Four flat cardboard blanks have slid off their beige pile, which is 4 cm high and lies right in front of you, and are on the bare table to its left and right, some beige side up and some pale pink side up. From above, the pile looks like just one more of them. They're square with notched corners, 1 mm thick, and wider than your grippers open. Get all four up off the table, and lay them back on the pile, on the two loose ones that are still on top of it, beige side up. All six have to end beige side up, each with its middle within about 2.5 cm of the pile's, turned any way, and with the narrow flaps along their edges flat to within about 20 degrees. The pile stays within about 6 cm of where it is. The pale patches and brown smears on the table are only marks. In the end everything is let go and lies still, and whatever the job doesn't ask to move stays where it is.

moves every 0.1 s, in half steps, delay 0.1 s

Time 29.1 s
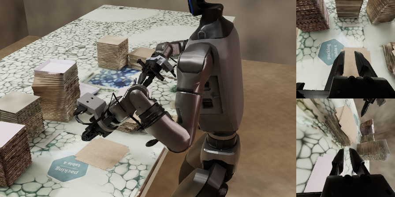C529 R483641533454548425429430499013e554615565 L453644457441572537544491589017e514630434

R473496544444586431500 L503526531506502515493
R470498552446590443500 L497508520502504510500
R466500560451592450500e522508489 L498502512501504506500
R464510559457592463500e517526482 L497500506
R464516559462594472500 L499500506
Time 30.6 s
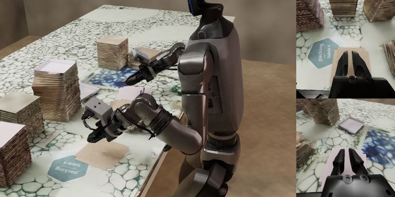C529 R475650552413547485483501599011e557626557 L453647461437567539546492589010e520632434

R500500510
R499500506
R499500504
hold
hold
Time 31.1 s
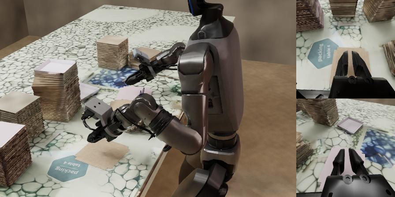C529 R476650552413547486484501599011e557626557 L453647461437567539546492588010e520632434

hold
hold
hold
R480502499500510498500 L481502507505500507500
R460506498501518496500 L461504516508502513500
R440524495499526492500 L440518523511502520500
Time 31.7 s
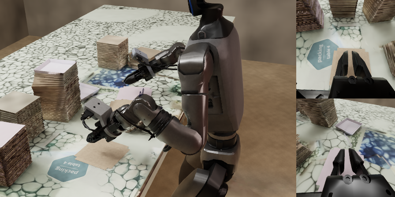C529 R472649553411545491490499599011e553627555 L451647463435564541547491588010e520632435

R436544496500530488500 L429530527512502524500
R454562495500522490500 L446546522509502520500
R478570501504512490500 L468554513504502513500
R492558501503504496500 L487548506499502506500
R495544495 L493540503
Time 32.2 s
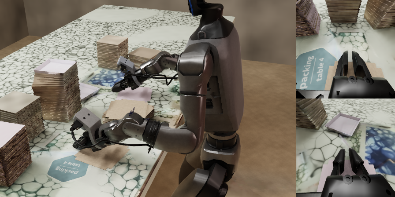C529 R463660553414550504505500600011e544632550 L441656466428553545548491587010e519634438

R511524492 L514528498
R530516490 L536526491
R564516492501496494500 L565520484499500494500
R584514493499496492500 L587520477497500491500
R598512493499496494500 L600520471500500490500
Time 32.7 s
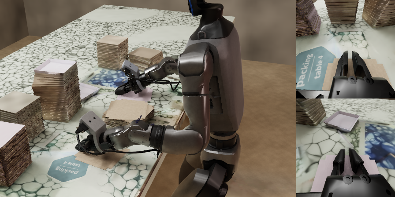C529 R470660554411546505505499600010e552632549 L448656464426548546550494586010e526633437

R601512491497498493500e593484486 L604520470500498490500
R601512491497498493500e594478480 L589520473500498490500
R599512491499498492500 L574520479498498490500
R600514493501496492500 L545496487496500485500
R600514493499498494500 L526474492493500481500
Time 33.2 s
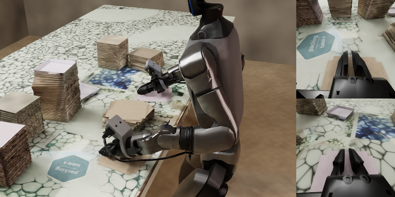C529 R491660554411546505505499600010e571626547 L463656460426550546550494587010e540629434

R586516493497498493500 L513462496493498481500
R570514495497498493500 L504450501496498487500
R543492495498498488500 L504468501499498492500
R523468495499498482500 L504486499
R509456491497500481500 L505498497
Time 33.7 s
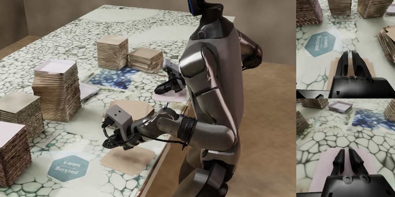C529 R504659555414551505504497600010e582618545 L464649459432559544549492587010e539628432

R502450488494500489500
R504472488493500493500
R505490491495500495500
R505500493
R503502492
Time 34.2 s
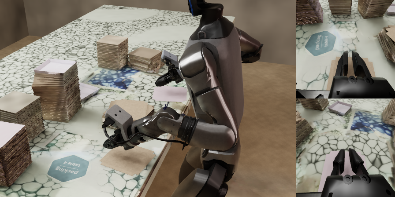C529 R504652555416554505504498600010e582615548 L464649459432559543548492587010e539628432

R503504492
R504504490
R503504492
R503502494
R503502496
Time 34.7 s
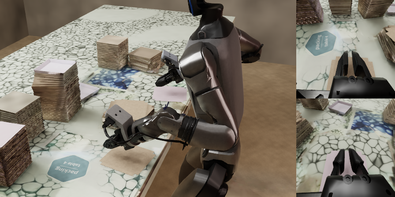C529 R504652554417555504504499600010e582616548 L465649459432559543548492587010e539628432

hold
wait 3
R481506507500502502500 L489510506497498495500
R464512513500504502500 L480518511494496489500
R463536515500506502500 L482538511494496489500
R476558512498506498500 L493558503494496487500
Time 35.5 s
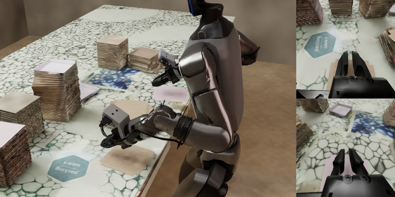C529 R499654554415553504505501600010e579619549 L462651461433562541547492588010e536630433

R489558508 L500554500495498493500
R495546507 L498542500
R512526502 L509526495
R528518500 L524522492
R556516494503500494500 L547520481497500493500
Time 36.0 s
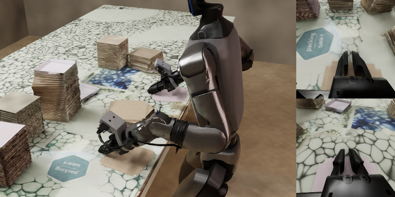C529 R498660555414550506508501600010e578621547 L461656461432560541546493588010e538630434

R572514491503500492500 L565520476497500491500
R580514492503498492500 L571520473497500491500
R580514492501498492500 L567518472495498491500
R566514494501498494500 L554520476495498491500
R551514498503500494500 L544520480495498491500
